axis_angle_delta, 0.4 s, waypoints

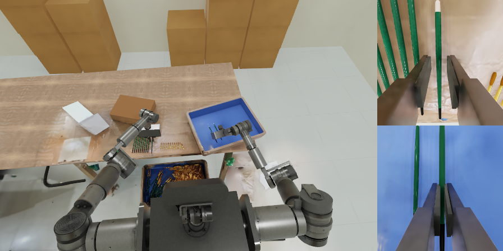R 646 -220 36, 49 13 -86, 25 -97 -1, 3. L 650 243 20, 0 0 -100, -4 -100 0, 15. Camera -116 14 1256, 57 -2 -82, -8 -100 -3

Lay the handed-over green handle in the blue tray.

right position: -0.1 -0.1 -1.2; rotation: -0.96 0.24 0.14 0.2; gripper: 0.0
left position: 0.0 0.0 -0.6; rotation: -0.27 0.82 0.50 0.5; gripper: 1.3
